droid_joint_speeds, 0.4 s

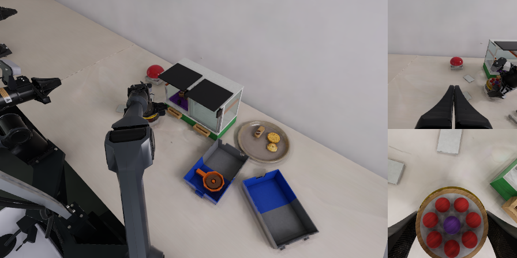R joints 41 141 -113 0 40 1, 387 133 38, 30 34 -89, 75 -67 0, 88. L joints -5 7 -8 13 23 -14, 180 313 242, 97 4 -23, 4 -100 -1, 0. Camera 44 -403 698, 48 40 -78, 65 -76 0

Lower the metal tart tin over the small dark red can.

[0.00, 0.00, 0.00, 0.01, 0.00, -0.01, 0.00, 0.00, 0.00, 0.00, 0.00, 0.00, 0.00, 1.00]
